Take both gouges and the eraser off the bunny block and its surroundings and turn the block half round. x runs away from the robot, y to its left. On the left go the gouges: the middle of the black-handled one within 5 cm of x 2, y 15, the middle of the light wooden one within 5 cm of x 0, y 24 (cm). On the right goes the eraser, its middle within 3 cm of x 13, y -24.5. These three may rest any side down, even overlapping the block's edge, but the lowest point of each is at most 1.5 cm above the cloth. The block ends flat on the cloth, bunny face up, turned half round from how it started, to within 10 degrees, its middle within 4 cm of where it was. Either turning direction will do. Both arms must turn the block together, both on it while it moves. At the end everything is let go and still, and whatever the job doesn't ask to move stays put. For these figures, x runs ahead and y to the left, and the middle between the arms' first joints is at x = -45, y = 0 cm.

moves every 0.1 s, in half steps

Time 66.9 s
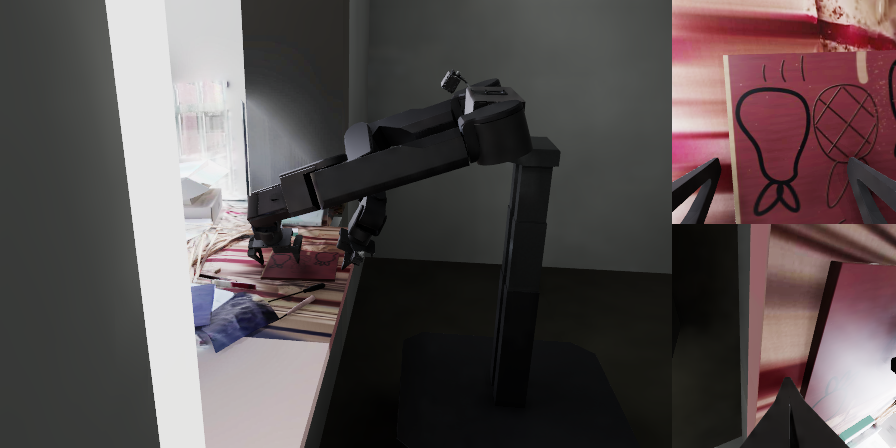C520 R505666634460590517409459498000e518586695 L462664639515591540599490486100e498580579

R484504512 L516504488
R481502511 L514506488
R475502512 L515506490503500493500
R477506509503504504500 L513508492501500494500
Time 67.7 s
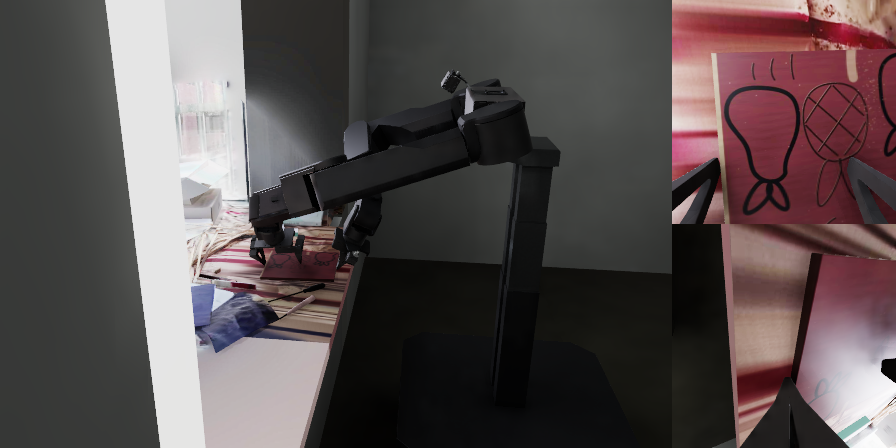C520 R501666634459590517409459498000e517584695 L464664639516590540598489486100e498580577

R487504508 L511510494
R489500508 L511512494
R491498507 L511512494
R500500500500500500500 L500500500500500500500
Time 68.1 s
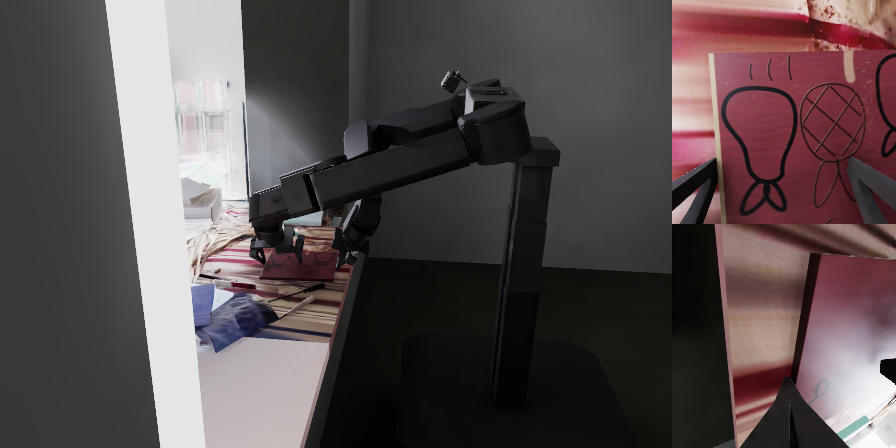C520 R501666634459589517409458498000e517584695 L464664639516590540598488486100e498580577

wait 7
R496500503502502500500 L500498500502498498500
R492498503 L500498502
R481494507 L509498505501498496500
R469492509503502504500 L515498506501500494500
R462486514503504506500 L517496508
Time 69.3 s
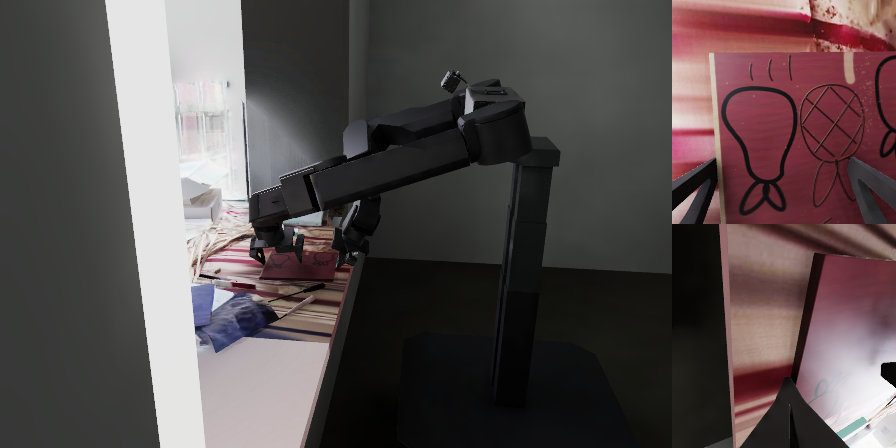C520 R501666634460590518409460496000e517584694 L464664638517591539598487488101e498580576

R454482517501504508500 L520494511503504495500
R454474519501506510500 L522482513505506495500
R456466518501508510500 L522470515503506495500
R449454524501500510500 L523460519505500493500
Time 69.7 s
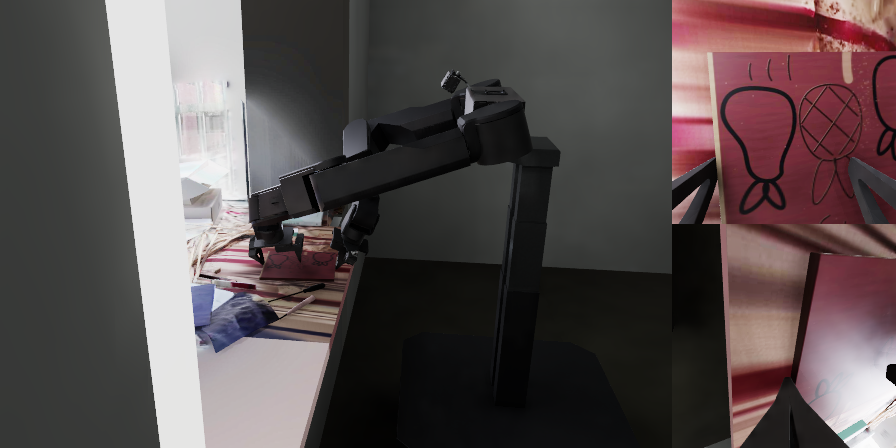C520 R500666634460590517408461494000e517582695 L463662637516591538599486492101e498579574

R440442529502492512500 L523452521507496493500
R439450537499482510500 L525464521507488493495
R444462543499476510500 L534478523507484491495
R448468548501474510500 L540486526509484491493
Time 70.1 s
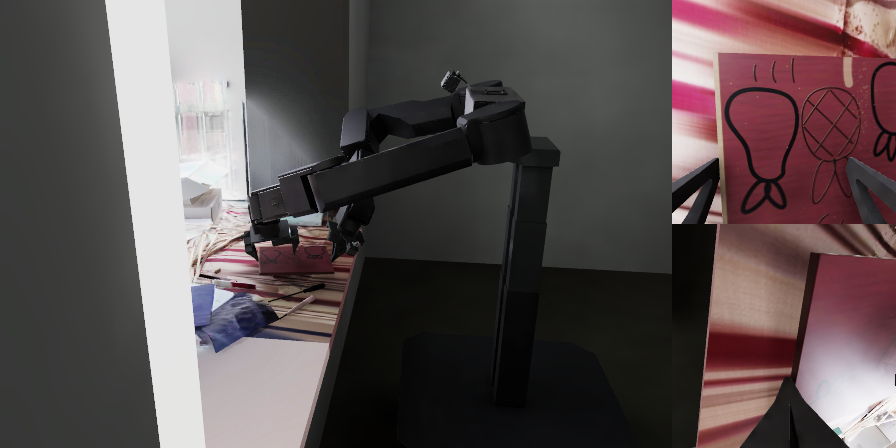C520 R497663639459591508410462477000e517575700 L459657635509591541598485512097e498577565

R450468546501474510500 L545490532509484491500
R449466538499472510500e517470550 L547494530508482489495
R452466531499470508500e519478550 L549496531510482488500e511528462
R449468526495476507500 L547494532511480490494e511530464
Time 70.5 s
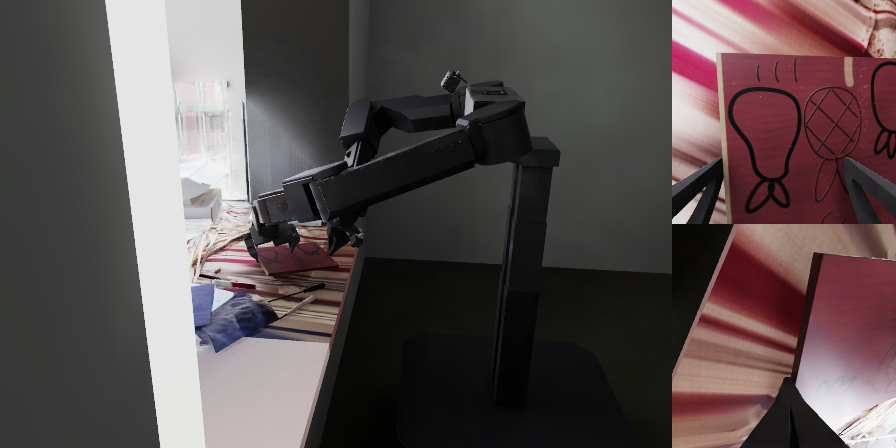C520 R495662647461592498418464455000e520570709 L459657633501590543592483535092e499579557

R447470522497474508500 L546490536511480492495
R441464523501472510500 L543484534511482492495
R439464527501474510500e512474525 L545480542513482492500
R441468525499472510500e514486528 L545484542511482494494
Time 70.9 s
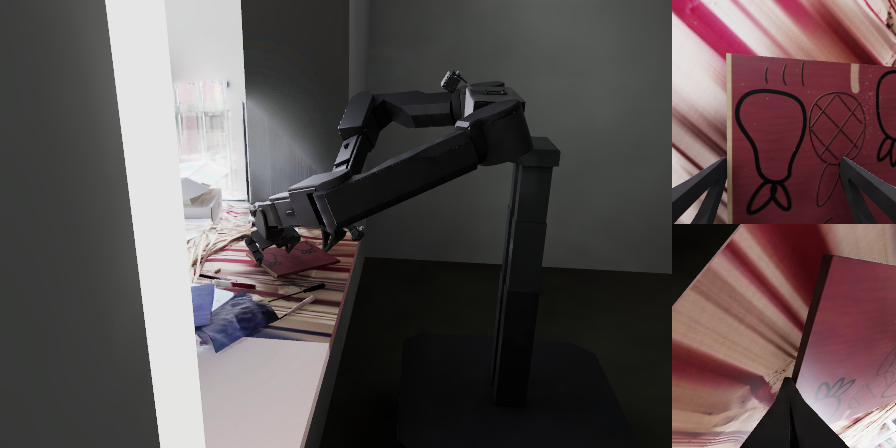C520 R491661652464593490431467435000e521565712 L458658631490590543580481557087e501582551

R443470510493474509500 L545484542511482494495
R447476508497472507500 L545482544513482494494
R448472502497468508500 L543478546513480494500
R444470504497468510500e503486508 L543478548511480494495e510530499
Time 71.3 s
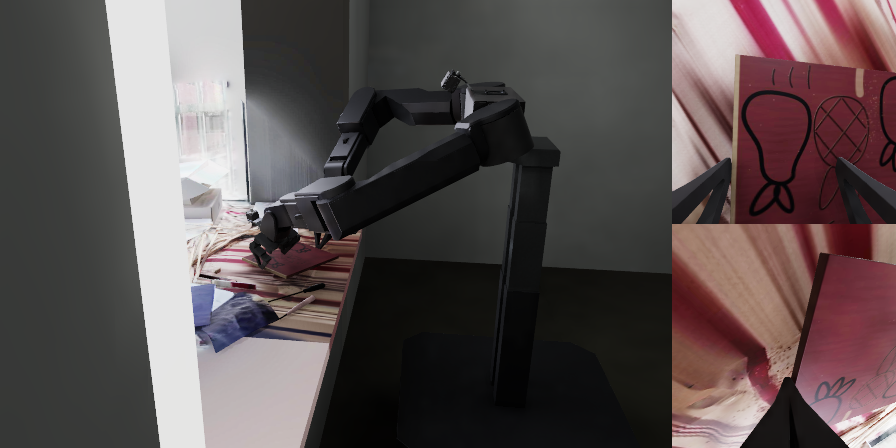C520 R487662658469593482448468421000e523562715 L458658629480589540563480575081e502586548

R446474504497468508500e506496511 L544476550512482496500e510534501
R449476495493472507500 L542478553514484498495
R454482489493468507500 L542474553514484498500
R455482484495464507500 L543472556514482498494
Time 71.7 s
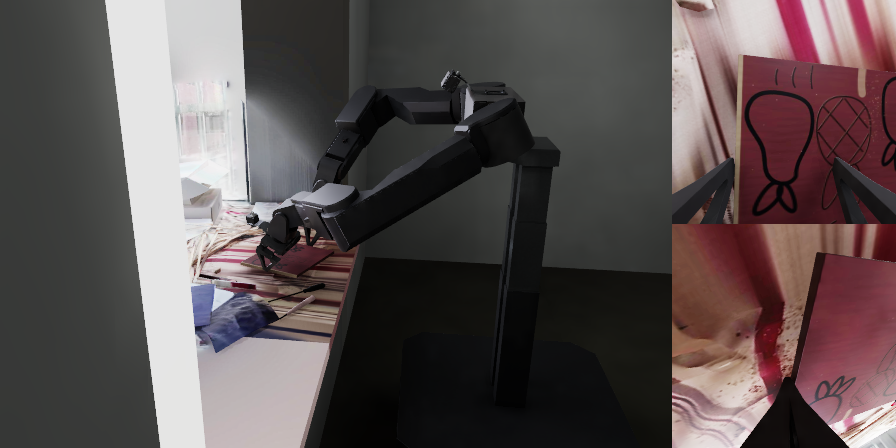C520 R480662663474593475466467412000e524561717 L459659628471589535542479588076e504591547

R453480485497464507500e495502493 L541470561514482498495
R458490476497468507500e497520492 L538480565514488498500
R471502466490480503500 L534486566514496500500
R494516460492486499500 L534492568514506498500
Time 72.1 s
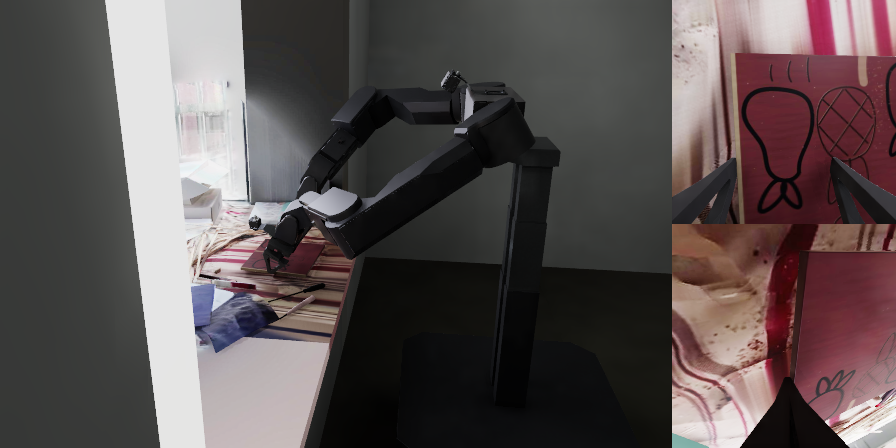C520 R471661667475593473481468407000e524562717 L460661627465589531528478593073e506596548

R504518457494490501500 L532492568512512498500
R507516452494490501500e499538496 L523488561510510501500
R511516450494490499500e502540498 L520490554510510501500
R511510454488494498500 L517492544508510501500
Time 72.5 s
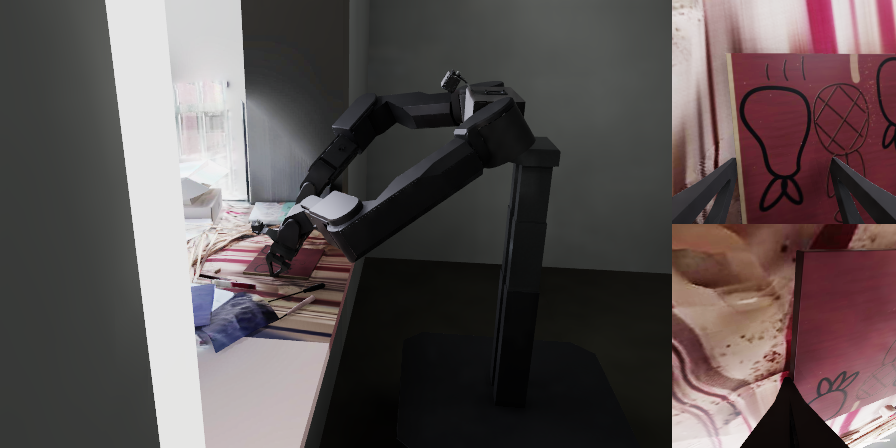C520 R471666669476594475481470406000e525567717 L461663628466588532528477593073e507598548

R507500465490494499500 L516492540508510501500
R507500477494494501500 L516496526504508501500
R510502486496494501500 L514500512
R512502500498494498500 L512500500502504500500
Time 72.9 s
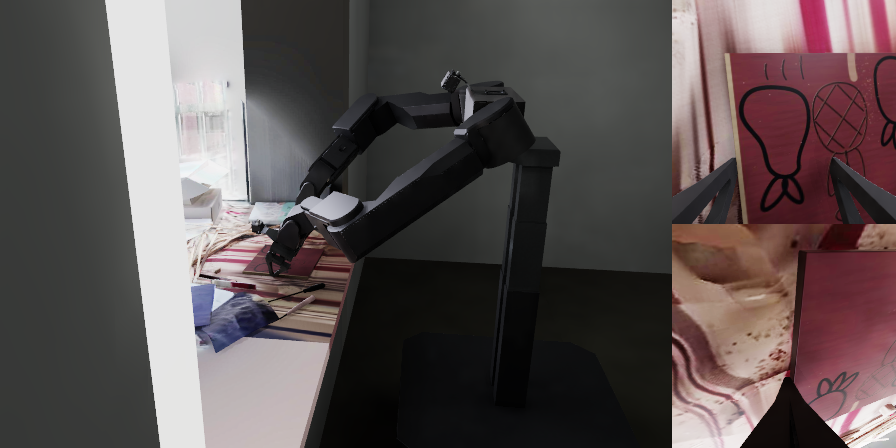C520 R471666670476593474483469406000e525567718 L461663629465587534530476592072e507598548

R514502512500496498500e515512522 L508502487498502500500
R514494516e518508526 L506494483
R517488508 L499484482e505500481
R522480501 L493466481e503492479
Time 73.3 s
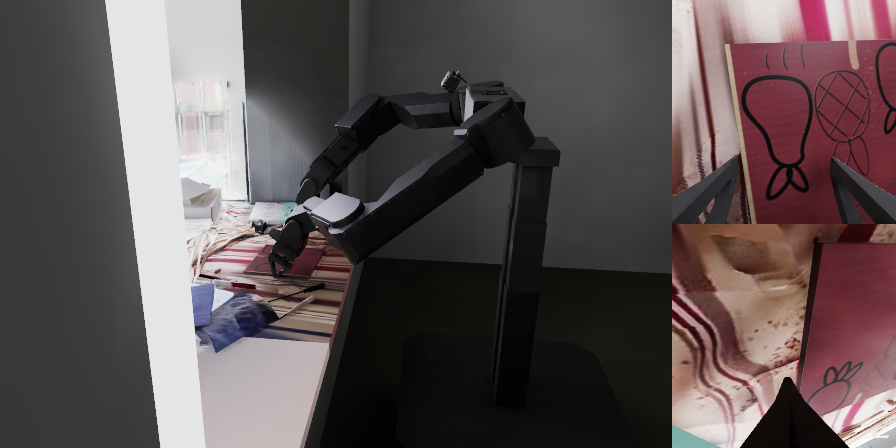C520 R471664673475593474483469406000e527568721 L463663628467588533533477592072e507598547

R515462492 L490450489
R514438498496496499540 L488428484
R507418509496498503540 L482408476503500506500
R520422525496500503540 L480398460503498508500
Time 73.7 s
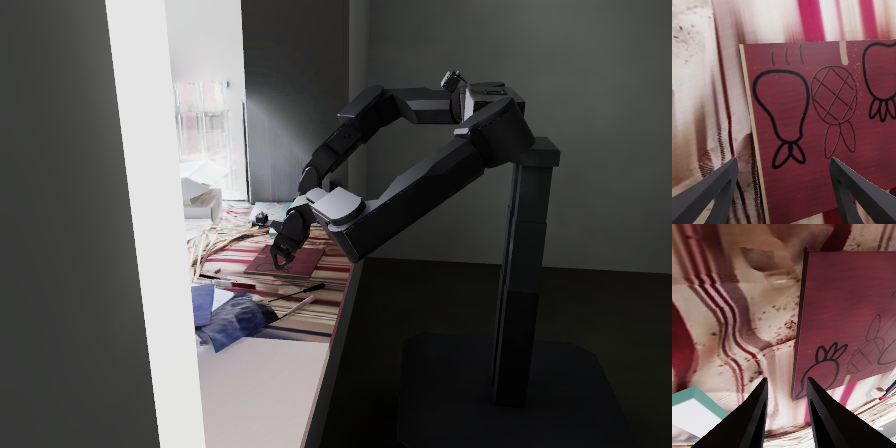C520 R473654676476594474483470406036e531561726 L465654624469589533532477592072e508595541

R535434529496496501520 L489408451503498508500
R530464514498496498507 L495440468503500506500
R518486497e514500516 L492464489
R512498486e505510505 L488474502
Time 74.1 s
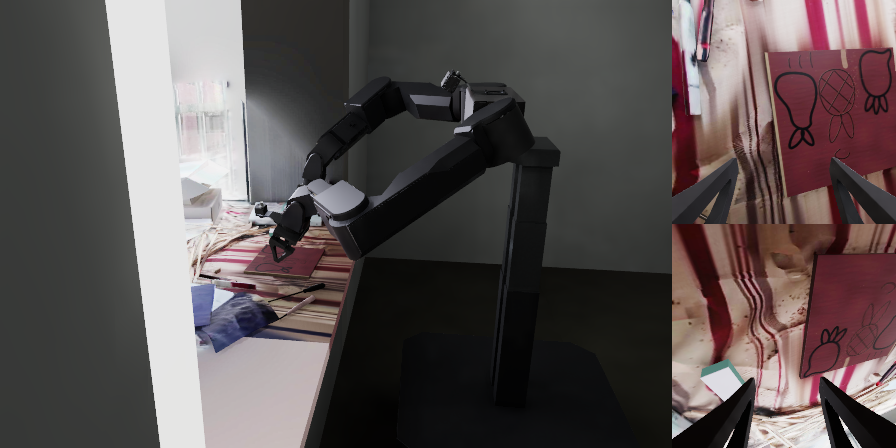C520 R476647681476594475483470406049e536556731 L466648618468589533532477592072e508591535

R509498480 L488474504
R516508486 L488474504
R518510485 L488478504
R515508490 L494488501
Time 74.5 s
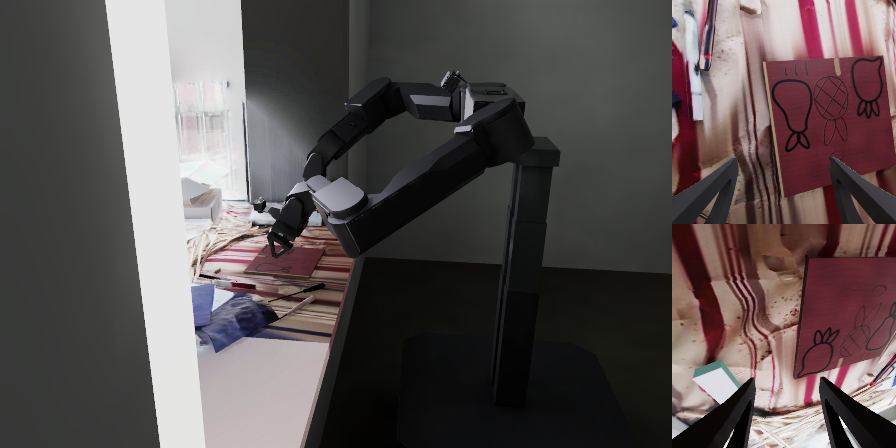C520 R477647679476594474484469406049e536556732 L464645619466588534532477592072e508590535

R507504493
hold
hold
hold
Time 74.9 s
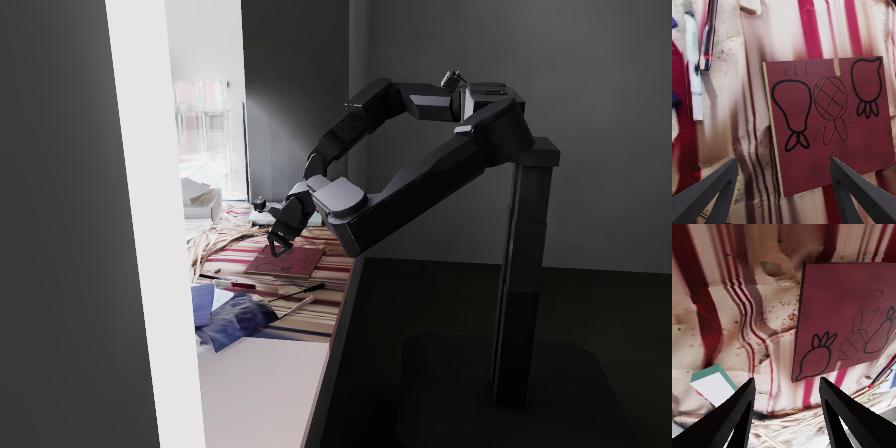C520 R477647679477593473484469406049e536557732 L464645619466588534532477592072e508589535

hold
hold
hold
hold
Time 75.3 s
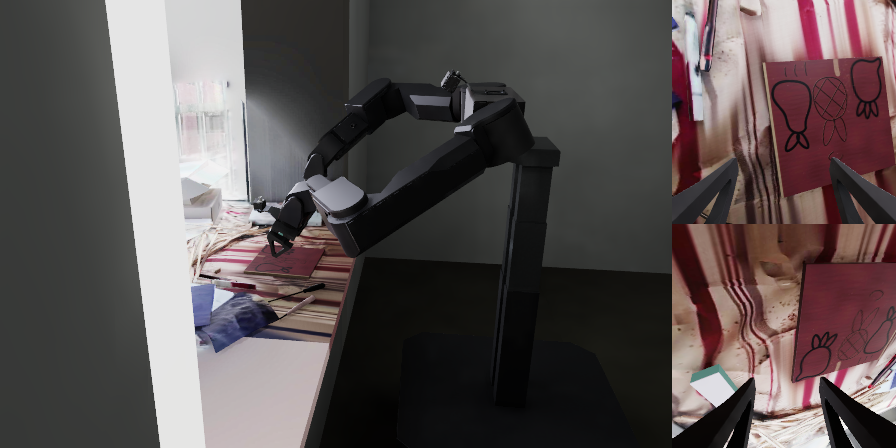C520 R477647679477593473485469406049e536557732 L464645619466588534532477592072e508589535

hold
hold
hold
hold
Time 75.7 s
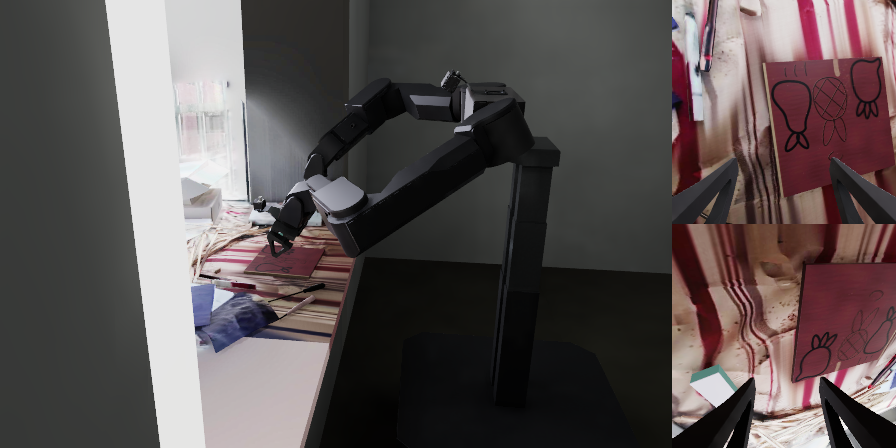C520 R477647679477593473485469406049e536557732 L464645619466588534532477592072e508589535

hold
hold
hold
hold
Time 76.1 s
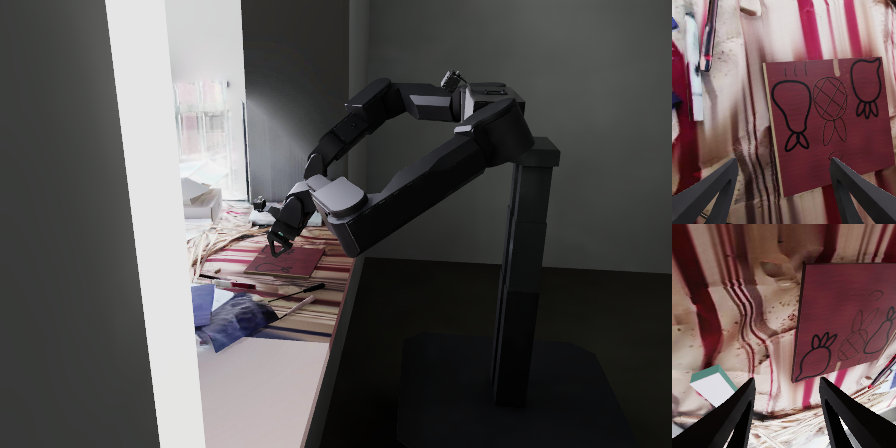C520 R477647679477593473485469406049e536557732 L464645619466588534532477592072e508589535

done
